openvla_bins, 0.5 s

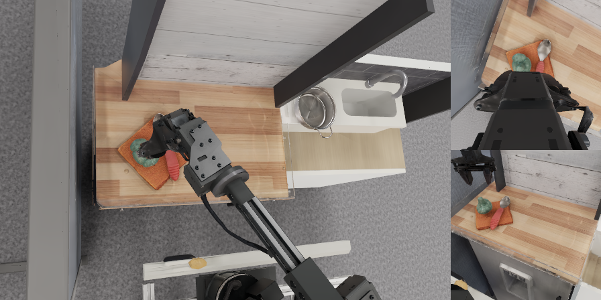R -105 -12 605, -42 3 91, 82 -41 39, 40. Camera 716, 34 -19 -92

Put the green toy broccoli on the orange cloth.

done
